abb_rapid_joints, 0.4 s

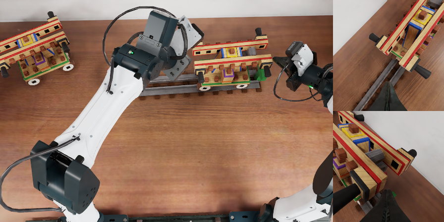R joints -25 101 67 -11 -56 -58, 445 -301 196, 70 59 -40, 70 -66 27, 0. L joints -29 107 100 -42 7 20, 432 -14 255, 51 -43 -74, -74 -66 -13, 0. Camera 31 29 898, 35 0 -94, -3 -100 -1
T_ROB_R: MoveAbsJ [-24.9,101.2,66.5,-10.8,-55.5,-57.8], vmax, fine, tool0;
T_ROB_R: g_MoveTo 0.0;
T_ROB_L: MoveAbsJ [-29.3,106.6,100.0,-42.1,6.9,20.0], vmax, fine, tool0;
T_ROB_L: g_MoveTo 0.0;

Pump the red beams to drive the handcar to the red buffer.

T_ROB_R: MoveAbsJ [-20.3,99.1,57.9,-0.7,-52.0,-52.0], vmax, fine, tool0;
